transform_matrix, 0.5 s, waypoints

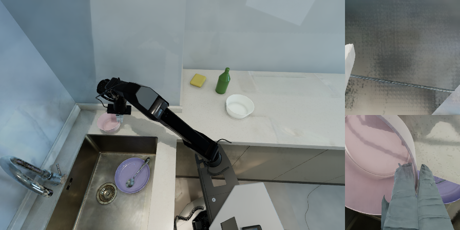R 399 -564 281, 26 0 -97, -97 1 -26, 3. L 145 330 346, 94 0 -35, -1 -100 -3, 101. Camera 192 -59 964, -8 -59 -80, -99 13 0
right matrix: -0.008 -0.965 0.261 0.399 -1.000 0.008 -0.002 -0.564 -0.001 -0.261 -0.965 0.281; gripper: 0.003
left matrix: 0.354 -0.010 0.935 0.145 -0.029 -1.000 0.000 0.330 0.935 -0.027 -0.354 0.346; gripper: 0.101

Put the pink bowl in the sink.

right matrix: 0.104 -0.964 0.246 0.399 -0.995 -0.098 0.037 -0.523 -0.011 -0.248 -0.969 0.290; gripper: 0.000
